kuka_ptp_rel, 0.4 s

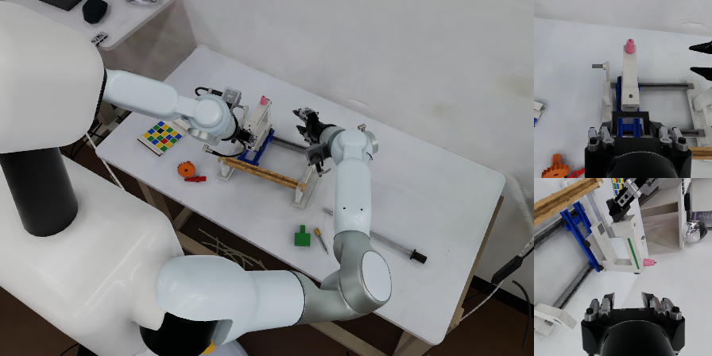R joints -14 58 -24 66 -40 33 -23, 670 -31 179, 44 75 -50, 26 43 87, 49. L joints -12 -59 66 -98 -132 3 -74, 544 73 153, 47 7 -88, 14 -99 0, 62. Camera -99 -422 1183, 46 30 -84, 52 -85 -2

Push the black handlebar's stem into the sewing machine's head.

R: GRIP(48.9)
L: PTP_REL {A1 -0.14, A2 0.01, A3 0.16, A4 -0.05, A5 -0.07, A6 -0.16, A7 0.05}
L: GRIP(26.1)
